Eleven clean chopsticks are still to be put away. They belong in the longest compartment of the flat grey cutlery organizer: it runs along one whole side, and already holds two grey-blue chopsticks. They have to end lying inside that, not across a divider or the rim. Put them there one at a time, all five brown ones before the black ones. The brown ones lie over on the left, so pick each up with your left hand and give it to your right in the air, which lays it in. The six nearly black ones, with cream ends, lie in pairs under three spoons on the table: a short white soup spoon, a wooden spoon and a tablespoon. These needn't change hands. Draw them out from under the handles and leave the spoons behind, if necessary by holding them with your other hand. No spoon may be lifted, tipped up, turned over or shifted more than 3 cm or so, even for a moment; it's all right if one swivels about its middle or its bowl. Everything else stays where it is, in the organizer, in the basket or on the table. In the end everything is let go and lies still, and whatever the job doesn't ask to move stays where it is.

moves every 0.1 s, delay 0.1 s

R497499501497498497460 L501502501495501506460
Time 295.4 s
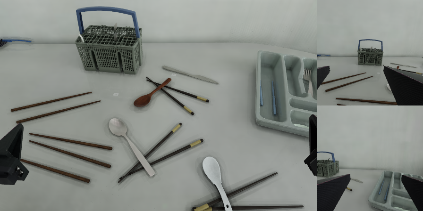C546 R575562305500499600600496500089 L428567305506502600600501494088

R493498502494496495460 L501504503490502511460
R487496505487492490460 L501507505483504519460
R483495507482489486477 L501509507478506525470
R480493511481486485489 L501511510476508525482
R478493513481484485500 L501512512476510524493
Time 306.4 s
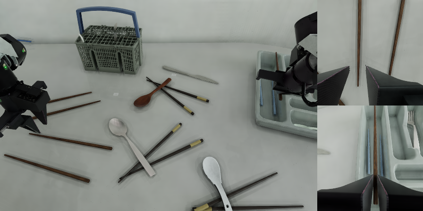C546 R585594356517584552595501467006 L422604332509600498479500402025

hold
hold
hold
hold
hold
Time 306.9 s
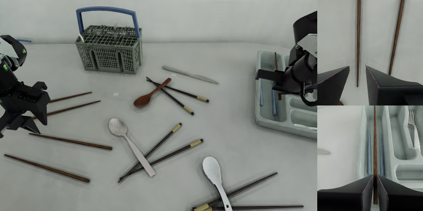C546 R584594356517584551595501468006 L422605332509600498479500402025

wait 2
R501509500 L499508501
R501517501500499500495 L499516501500501500500
R502529501 L499524500499502500500
R502537499499498500495 L500526499
R503535498 L500522499
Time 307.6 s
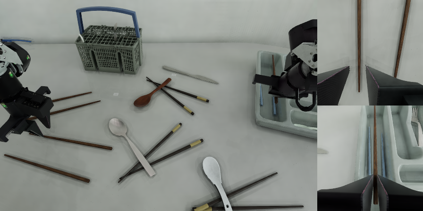C546 R585602357517583553595501469006 L422612333509600498477501403025

R502530497 L500518498
R502517499499499500514 L500509499500500500474
R501508499499499500510 L499505499500500500474
R501501500500499501506 L499505499500500500487
L500505499
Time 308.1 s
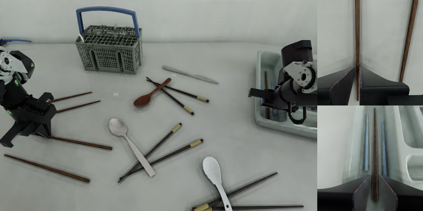C546 R585610357516584551595501469016 L422615332509600498477501403004

L500505499
L500505499
L500505499
L500505499
R500487500 L497492499
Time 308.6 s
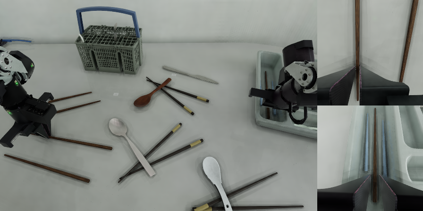C546 R585610357515584552595501470015 L422615332509600499477501403004

R500474500 L494479500
R495455500501496500517 L501467502
R490443501501491500517 L509459509502498500496
R475455497499479501510 L536467509502495500496
R463471493498468501500 L560476509503494500496
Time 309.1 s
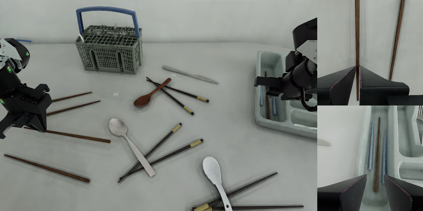C546 R581593355507586551599501485031 L426604333509600497482498402004

R456484487496463500500 L575483506502497500496
R455489485494463499500 L577483504501497500496
R454488486494463499500 L577483505501497500496
R454486487495462499500 L577485505501496500496
R455487488496462498500 L576487505501496500496
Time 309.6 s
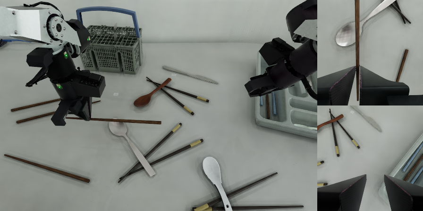C546 R560588348478591537586500551031 L461596335509600499492500400004

R455490487495462496500 L575487505501496500496
R454491487495462495500 L559490504
R454490487496462496500 L544493504500499500496
R454490487497462495500 L522497503
R454490487498462495500 L508499503
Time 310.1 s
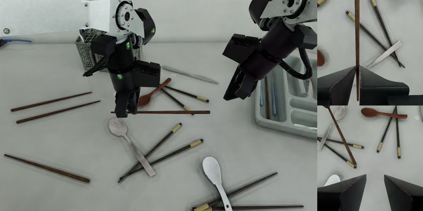C546 R538583340470595511535500594031 L486592336509600499496500400004

R458498489498467495500
R464505492499473496500 L500498501
R476523495499485497500 L500498501
R485537498499495498500 L500498501
R494534498
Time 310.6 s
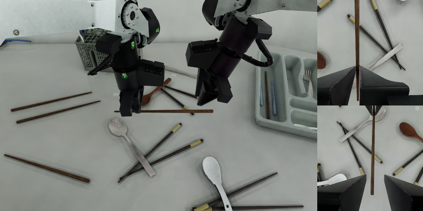C546 R523588338472596501497498600031 L487592336509600499497500400004

R499525497
R500512498499500499469
R500504499500501499469
R500501500500501499482
R500500500500500499495
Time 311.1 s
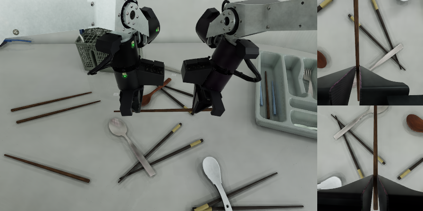C546 R522594337473596499497501600006 L486592336509600499497500400004

R500500500500500499495
R500500500500500499495
hold
hold
hold
hold
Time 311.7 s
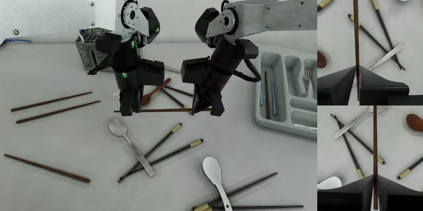C546 R522594337474596499497500600006 L486592336509600499497500400004

L500500500501500500522
L500500500501500500522
L499500499500500500516
hold
hold
hold
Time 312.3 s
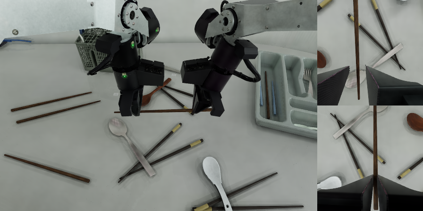C546 R523595337474597499497501600006 L486592336509600499497500400025

hold
R511498500 L492491500500499500500
R524498499501501500495 L484481500500497499500
R545496501501510500495 L479483496501485499500
R559494501500518501495 L477491492501473498500
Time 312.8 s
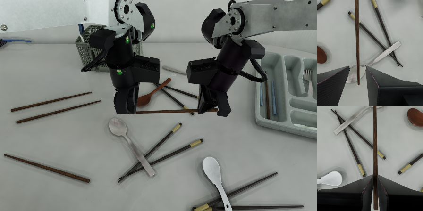C546 R530594337474597499500501600006 L482588336509600501506500400025

R559495503501529501495 L479501485500467498500
R553497504501536500495 L479506483501463498500
R546498504501536500495 L480508482501462498500
R543498506501537500495 L479508481501463498500
R541498509501537500495 L479508482502463499500
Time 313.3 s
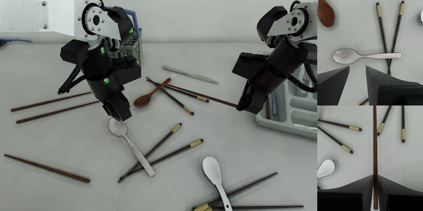C546 R555593339477596514557501582006 L473591329510599508566499425025

R538498510501537499495 L479508483502462499500
R535498514501537499495 L480509482502463499500
R532498517501537500495 L480509483503463499500
R531498521501537500495 L480509482503463500500
R530499525501536499495 L481509482502463500500
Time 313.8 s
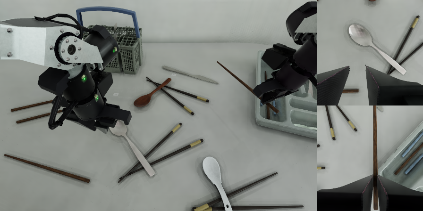C546 R572592345491597524596502528006 L463595321502598518599500486025

R529500529501536499495 L481509482502463500500
R528500532501536499495 L482509483502463501500
R523509528500529500495 L482509483502463501500
R519517525500522500495 L482510483502463501500
R512531514499512500495 L482510482502463502500
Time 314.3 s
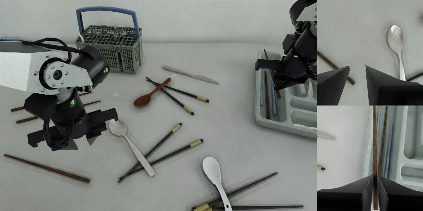C546 R583594359506596527596502473006 L454600313489598519585500553025

R506541506499504500495 L481510482501463502500
R502540500 L482510483501464502500
R502537496 L481510483500464503500
R502522497 L484508486499473503500
R502509498 L488506490499481502500
